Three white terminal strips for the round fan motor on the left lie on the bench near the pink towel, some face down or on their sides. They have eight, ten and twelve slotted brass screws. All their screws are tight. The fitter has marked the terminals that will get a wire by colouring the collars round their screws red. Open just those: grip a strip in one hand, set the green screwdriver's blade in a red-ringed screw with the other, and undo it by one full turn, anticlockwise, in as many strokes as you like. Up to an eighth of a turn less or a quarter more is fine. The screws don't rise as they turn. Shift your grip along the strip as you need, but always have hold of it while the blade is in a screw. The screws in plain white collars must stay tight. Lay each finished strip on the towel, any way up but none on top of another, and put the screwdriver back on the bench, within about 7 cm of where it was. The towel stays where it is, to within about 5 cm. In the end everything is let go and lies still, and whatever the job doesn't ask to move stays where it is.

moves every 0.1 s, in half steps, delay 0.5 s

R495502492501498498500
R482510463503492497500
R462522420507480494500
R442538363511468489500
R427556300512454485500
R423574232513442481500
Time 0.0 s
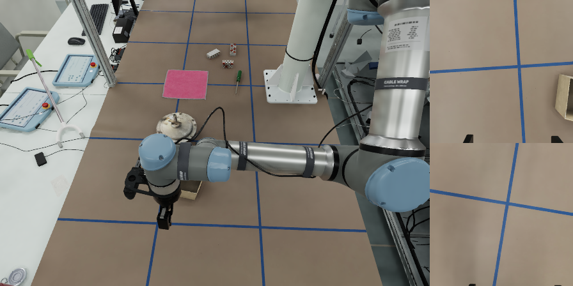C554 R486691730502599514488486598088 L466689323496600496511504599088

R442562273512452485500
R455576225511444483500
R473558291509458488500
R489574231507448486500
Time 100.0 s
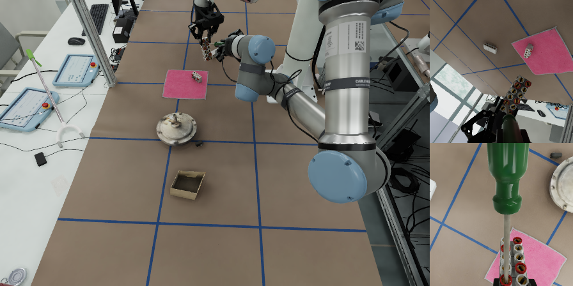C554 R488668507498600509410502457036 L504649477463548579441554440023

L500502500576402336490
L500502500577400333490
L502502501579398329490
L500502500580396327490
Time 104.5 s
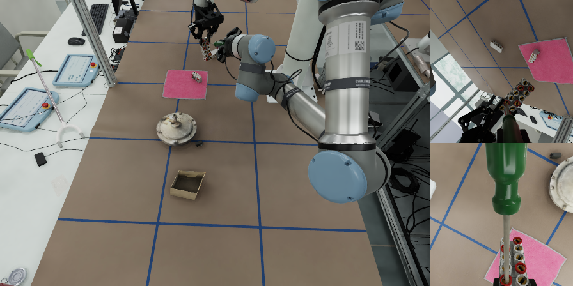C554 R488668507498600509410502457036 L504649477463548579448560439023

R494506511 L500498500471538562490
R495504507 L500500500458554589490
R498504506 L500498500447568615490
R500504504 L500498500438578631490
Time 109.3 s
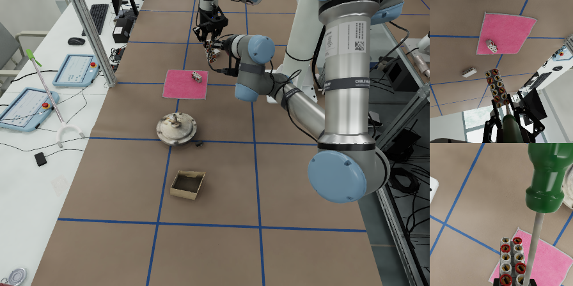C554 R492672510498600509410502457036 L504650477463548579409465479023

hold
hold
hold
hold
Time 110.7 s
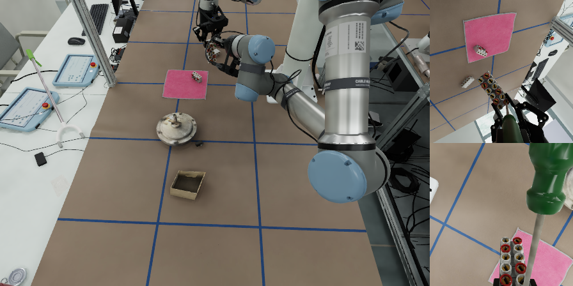C554 R492672510498600509410502457036 L504649477463548579415448491023

R507498494
R507498494
R507500494
R506500496
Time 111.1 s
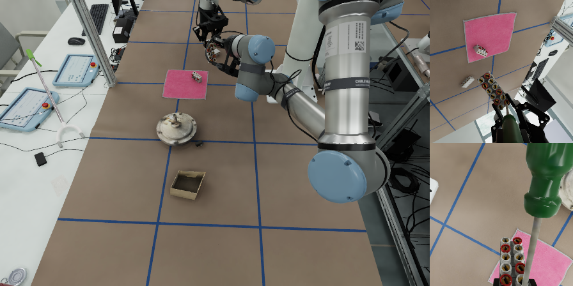C554 R492671509498600509410502457036 L504649477463548579415448491023

R504500495
R504500495
R504500495
R504500495
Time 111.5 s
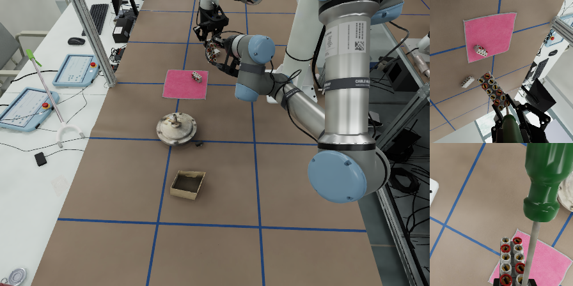C554 R493671509498600509410502457036 L504649477463548579415448491023

R504500495
R504500495
R504500495
R504500495
R504500495
R504500495
R504500495
R503500497
R503502499
R502502501
R501504503
R500504504
R500504504
R500506506
R499506508
R497508509
R496508511
R497506509
R497504507
R497504507
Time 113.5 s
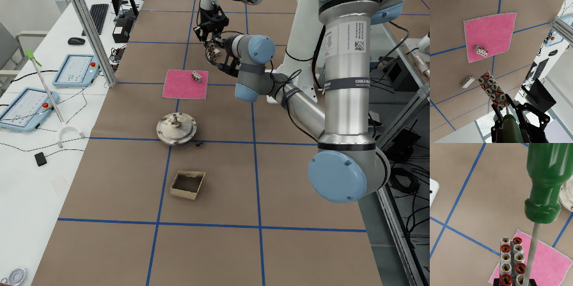C554 R493671508498600509410502457036 L504649477463548579415448491023

R498504506
R498502506
R499502504
hold
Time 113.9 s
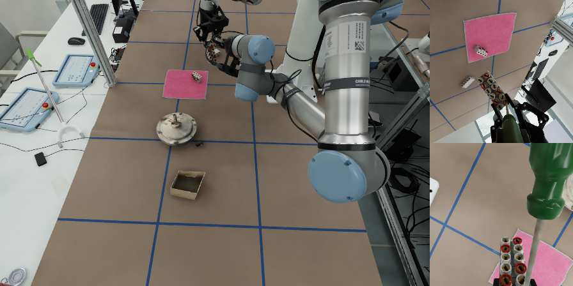C554 R493672509498600509410502457036 L504649477463548579415448491023

hold
hold
hold
hold
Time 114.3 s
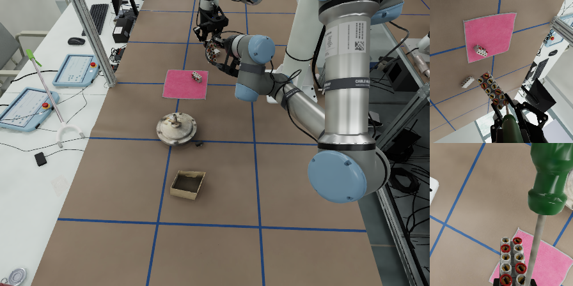C554 R493672510498600509410502457036 L504649477463548579415448491023

R501498496
R502498494
R502498494
R503498493
R503496491
R503496491
R506496489
R505498491
R505498491
R505498491
R505496491
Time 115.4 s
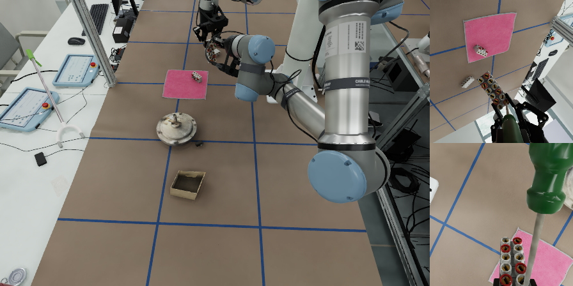C554 R492672510498600509410502457036 L504649477463548579415448491023

R505496491
R505496491
R505498493
R504498495
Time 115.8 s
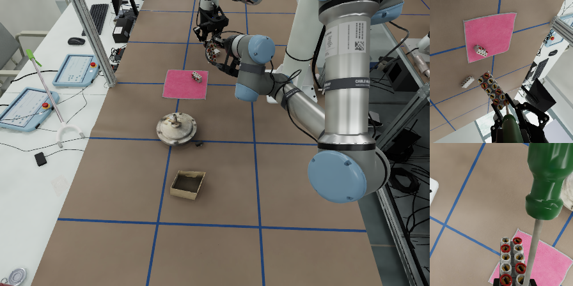C554 R493672509498600509410502457036 L504649477463548579415448491023

R503500497
R503500497
hold
hold
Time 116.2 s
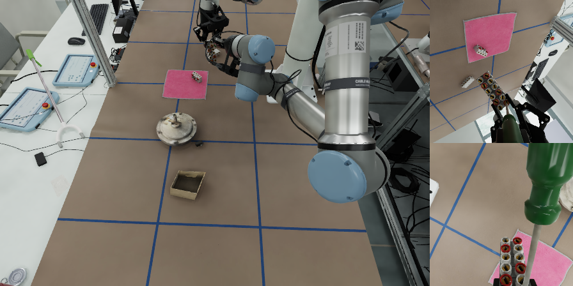C554 R493671508498600509410502457036 L504649477463548579415448491023

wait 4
L500500500518478464490
L500500500533456429490
R498500499 L500500500550436395490
R498498499 L500500500560424373490
L501500498564416362490
L501500498567414356490
L501500498568412352490
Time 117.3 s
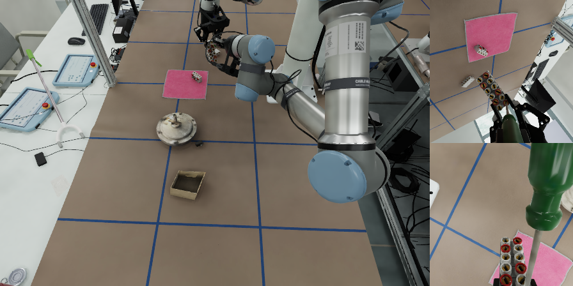C554 R494671508498600509410502457036 L504649477463548579413452488023

L500500500571410349490
L500500500572408348490
L500500500573404344490
L500500500575402340490
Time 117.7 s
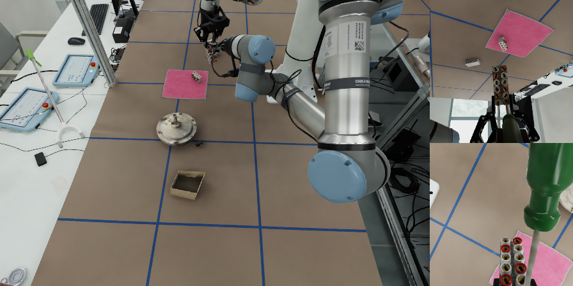C554 R494671508498600509410502457036 L504649477463548579410501457023

L500500500576402336490
L500500500577400333490
L500500500578398331490
L502500501581396328490
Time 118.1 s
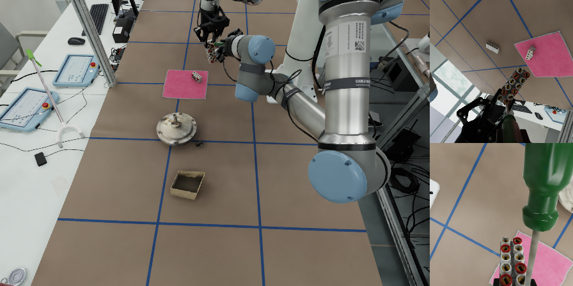C554 R493671508498600509410502457036 L504649477463548579446558439023

L502500501583394324490
L500500500584392322490
L500500500585390318490
L500498500586388314490
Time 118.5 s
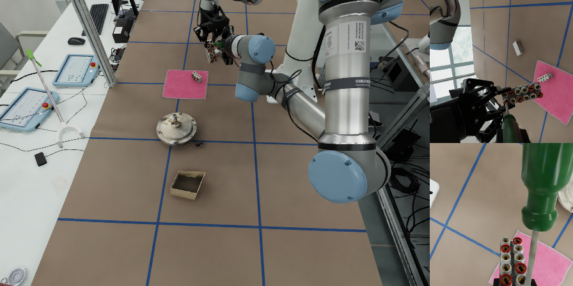C554 R493671508498600509410502457036 L504649477463548579508587451023

L502498501588386311490
L500498500589384307490
L500498500592382306490
L500498500593380302490
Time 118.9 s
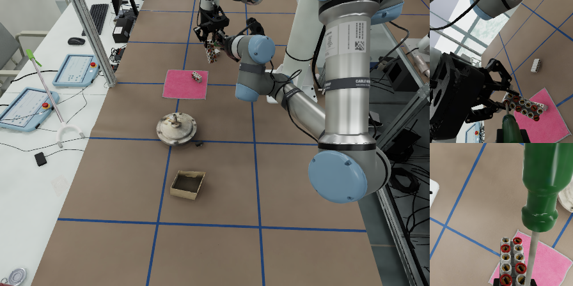C554 R493671508498600509410502457036 L504649477463548579566573486023

L500498500595378298490
L500498500596376295490
L500498500597374293490
L500500500598372289490
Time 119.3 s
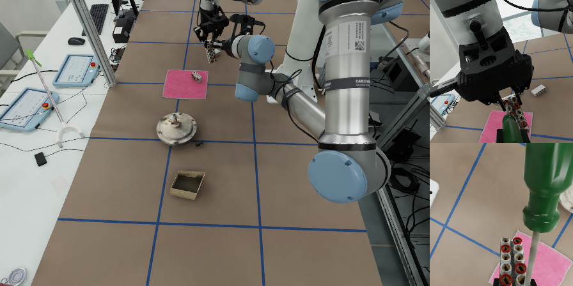C554 R493671508498600509410502457036 L504649477463548579593525528023

L500500500601370286490
L500500500603368282490
L500500500604366278490
L500500500605364277490
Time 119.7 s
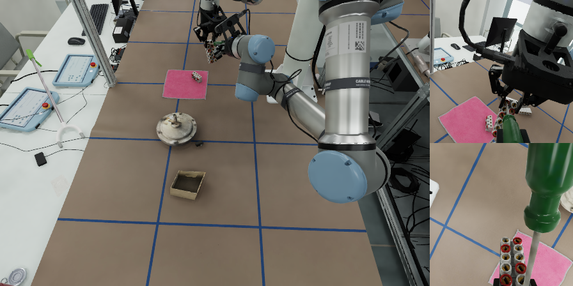C554 R493671508498600509410502457036 L504649477463548579574464556023

L500500500606362273490
L500500500608360269490
L500500500611358266490
L500500500612356262490
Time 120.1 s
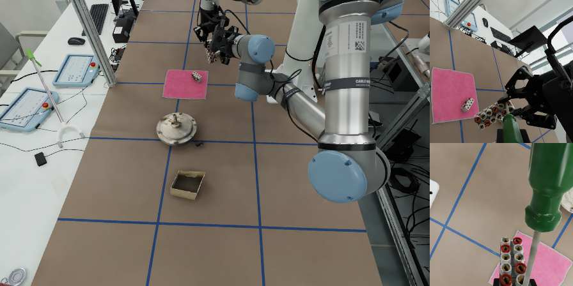C554 R493671508498600509410502457036 L504649477463548579520421558023

L500500500614354259490
L500500500599374292490
L500500500583394324490
L500500500568414357490
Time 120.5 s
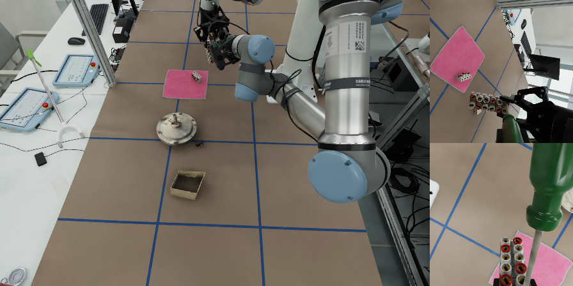C554 R493671507498600509410502457036 L504649477463548579457415531023

L500500500553432387490
L500500500538452420490
L500500500523470451490
L500502500512484474490
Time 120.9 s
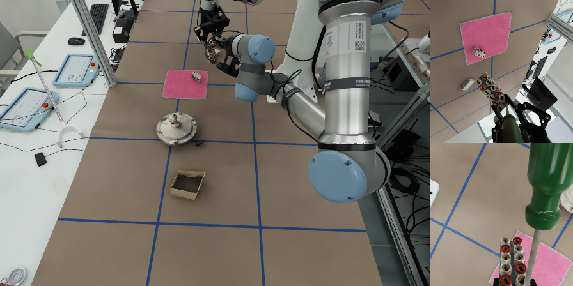C554 R493671508498600509410502457036 L504649477463548579414451489023

L500502500505492487490
L500502500502496494490
hold
hold
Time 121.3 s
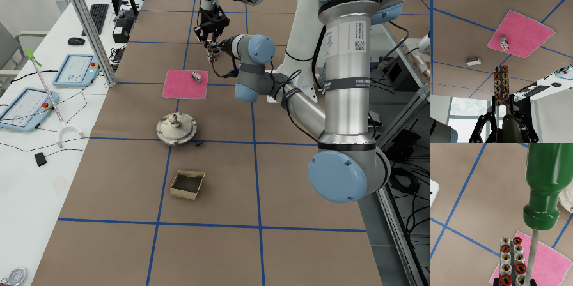C554 R493671508498600509410502457036 L504649477463548579410500457023

hold
hold
R499504504 L500500500495508513490
R497506509 L500500500489514524490
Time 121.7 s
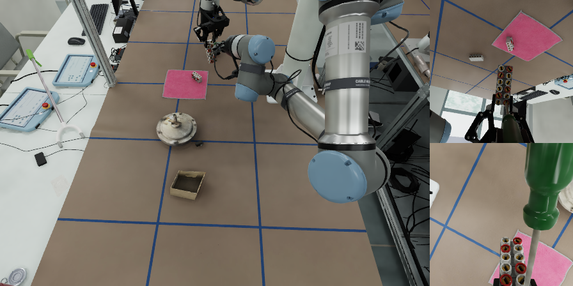C554 R493671508498600509410502457036 L504649477463548579412509453023

R496508511 L500500500487518529490
R493508514 L500500500486520533490
R492508516 L500500500485522535490
R491508514 L500500500482522536490
R491506512 L500500500471538562490
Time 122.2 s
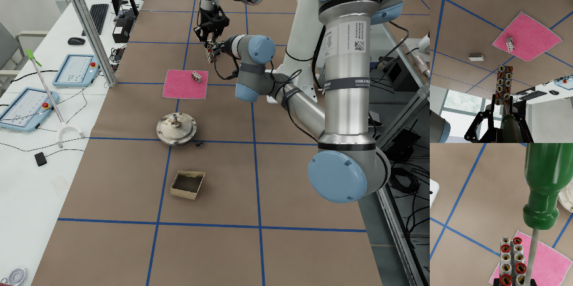C554 R493671508498600509410502457036 L504649477462548579412508453023

R495504509 L500498500459554587490
R495500509 L500498500448568611490
R495496509 L500496500442578628490
R494492511 L500498500437582634490
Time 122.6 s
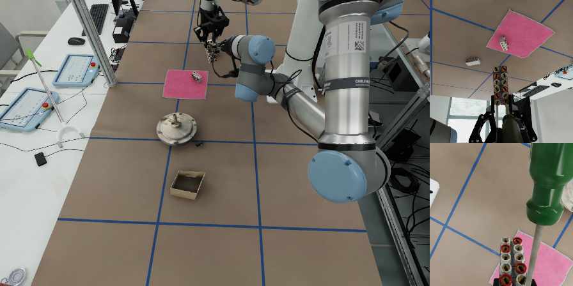C554 R493672509498600509410502457036 L504650477462548579409495460023

R494490511 L500498500436584638490
R494490511 L500498500435586640490
R494488511 L500498500434586642490
R494488511 L500498500433588646490
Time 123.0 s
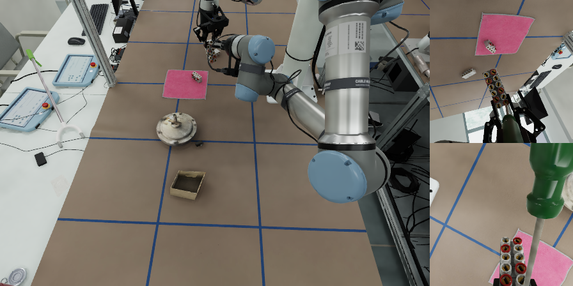C554 R493672509498600509410502456036 L504650477463548579410461481023

R492488510 L500498500432590648490
R493488508 L500498500431590649490
R493488508 L500498500431592651490
R493486506 L500498500428592652490
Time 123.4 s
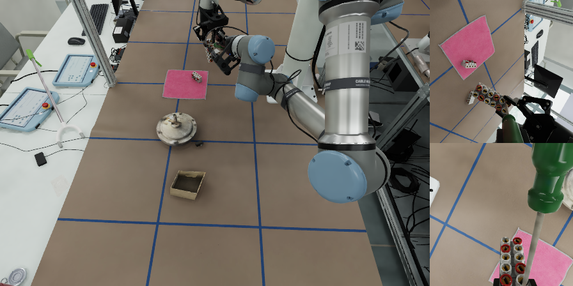C554 R493671510498600509410502456036 L504650477463548579444420523023

R495486507 L500498500427594654490
R495488507 L500498500427596656490
R495488507 L502498501426596658490
R495488507 L502498501425598660490
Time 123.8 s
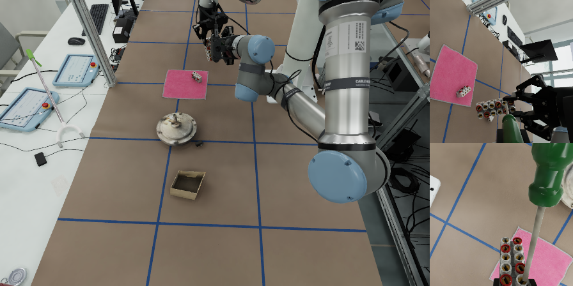C554 R492670511498600509410502457036 L504649477463548579505416553023

R495488507 L502496501425598660490
R494490504 L502498501438580631490
R494490504 L502498501438580631490
R494492504 L502498501438580633490
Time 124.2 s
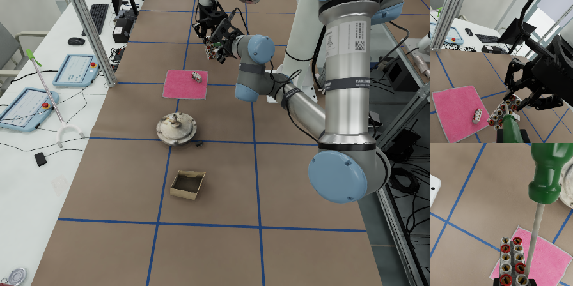C554 R492669511498600509410502457036 L504649477463548579563450560023

R496492505 L502498501452564606490
R496492505 L502498501451566608490
R496492505 L502498501449568609490
R496492505 L502498501459554587490
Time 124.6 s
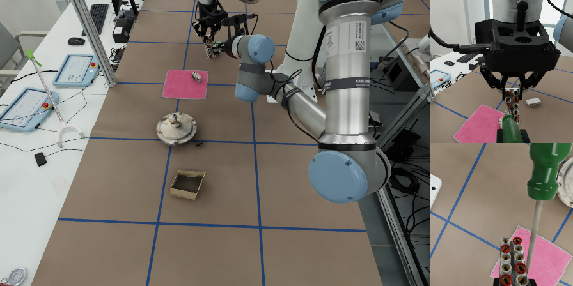C554 R492668512498600509410502457036 L504649477463548579592508539023

R496492505 L500498500455560596490
R496492505 L500498500450564605490
R496492505 L500498500445572618490
R497494503 L500498500441578630490
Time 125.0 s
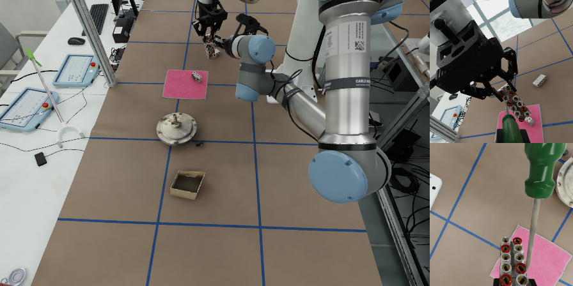C554 R492667512498600509410502457036 L504649477463548579582557504023

R497494503 L500498500436582636490
R497494503 L500498500435584640490
R497494503 L500500500434586642490
R497496503 L500498500433588644490
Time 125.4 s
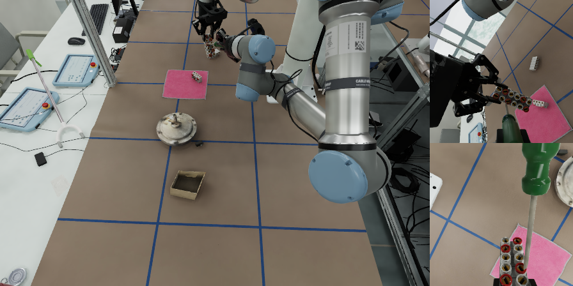C554 R491666513498600509410502457036 L504650477463549579551582473023

R497498501 L500498500448568611490
L500500500462550580490
L499498502477530549490
L499498502488518527490
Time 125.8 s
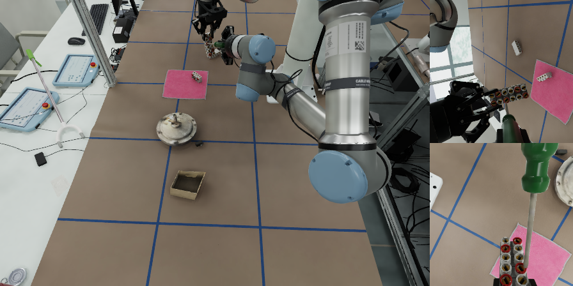C554 R491665513498600509410502457036 L504649477462548579491583445023

L499498502494508515490
L500500500497504507490
hold
hold
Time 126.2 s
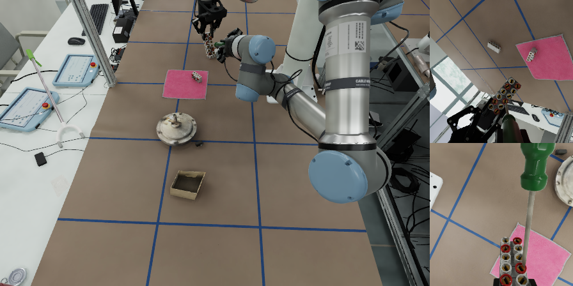C554 R491665513498600509410502457036 L504650477463548579441553439023

hold
hold
hold
hold
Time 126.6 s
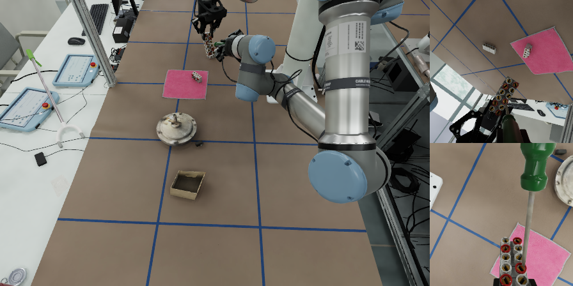C554 R491665513498600509410502457036 L504649477462548579434546441023

R501498498
R502496494
R503494493
R503494493
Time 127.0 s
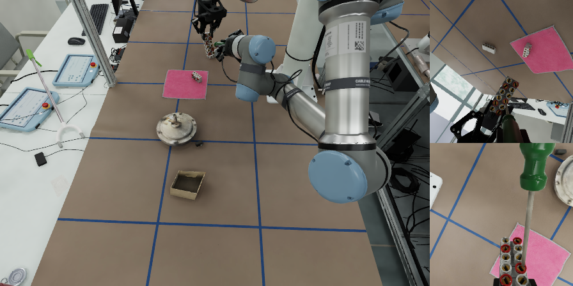C554 R491665513498600509410502457036 L504649477462548579433545441023

R505496493
R505496493
R507498494
R507498494
R507498494
R507498494
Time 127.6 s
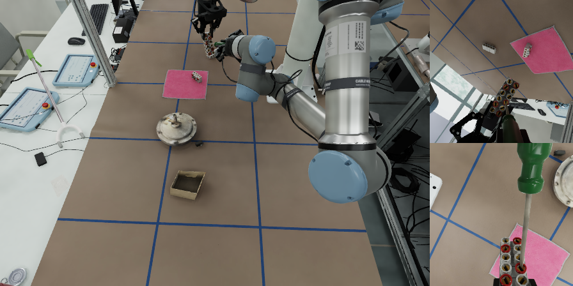C554 R491664512498600509410502457036 L504649477462548579434546441023

R506498496
R506500496
R505500498
R503502497
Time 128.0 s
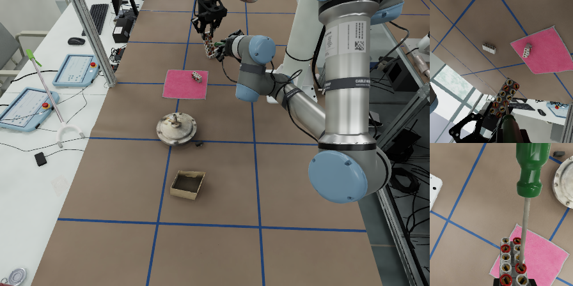C554 R491664512498600509410502457036 L504650477462548579434546441023

hold
hold
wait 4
L500498500518480464490
L500498500533458429490
